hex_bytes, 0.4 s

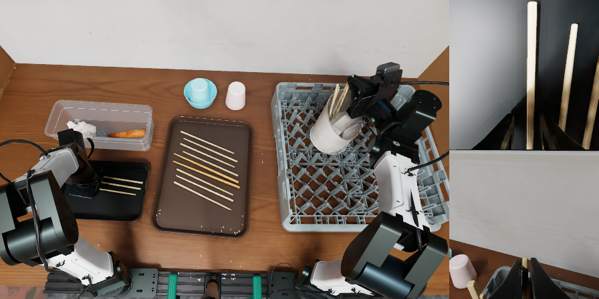R 340 547 459, -35 12 93, 94 3 35, 5. L -381 852 267, -13 99 1, 15 1 99, 19. Camera 869, 3 90 43, 100 -3 0

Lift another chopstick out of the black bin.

78C8007F37F5800804C748058027EF80B7F27FAFFF
